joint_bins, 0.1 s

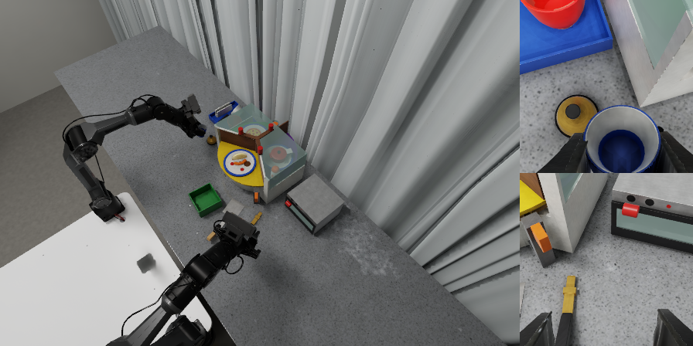R joints 6 60 -61 10 42 -8, 307 -229 207, 77 24 -59, 30 -96 -1, 49. L joints -7 98 -87 -10 51 12, 439 243 140, 55 -18 -81, -30 -95 1, 33. Camera 111 -516 1065, 34 41 -84, 77 -64 0

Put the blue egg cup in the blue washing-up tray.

128 128 128 128 128 128 127 137 135 125 110 127 153 70
